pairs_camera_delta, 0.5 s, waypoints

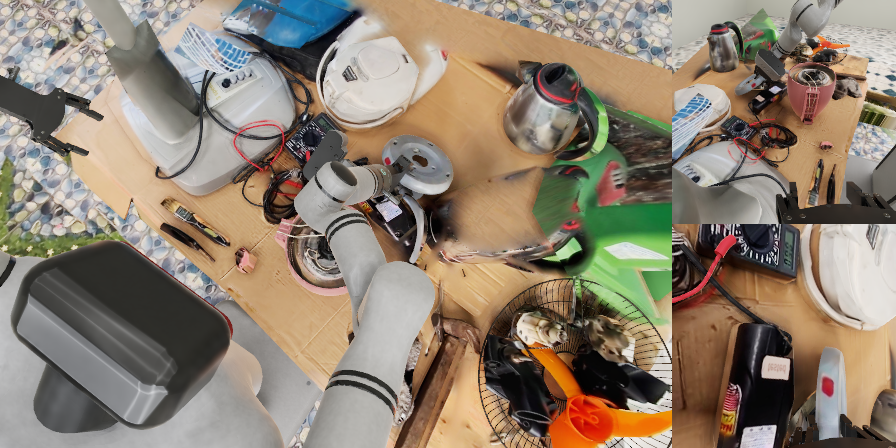R 133 -99 924, 45 -16 88, 54 -74 -41, 30. L -403 -148 735, 68 35 64, -25 94 -24, 59. Camera 960, 0 -25 -97

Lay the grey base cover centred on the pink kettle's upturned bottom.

R: position x=+1 y=-8 z=-36 rotation rx=+0.0 ry=-0.2 rz=+0.0 grip=-30 | L: position x=+0 y=+0 z=+0 grip=+1
